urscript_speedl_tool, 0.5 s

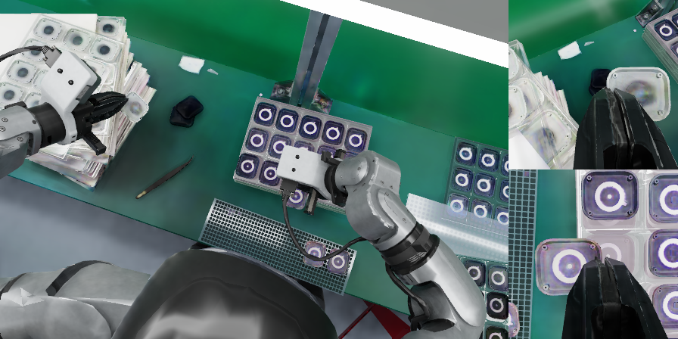R 79 648 120, -42 90 12, 28 1 96, 1. L -193 521 218, 55 63 55, 71 0 -71, 1. Camera 720, 0 98 22, 100 0 0

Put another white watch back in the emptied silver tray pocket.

speedl(in_tool([-0.004, -0.016, 0.000, 0.00, 0.00, 0.00]), a=5) # right
rq_move(255) # right
speedl(in_tool([0.007, 0.050, 0.030, -0.14, 0.09, 0.08]), a=5) # left
rq_move(255) # left
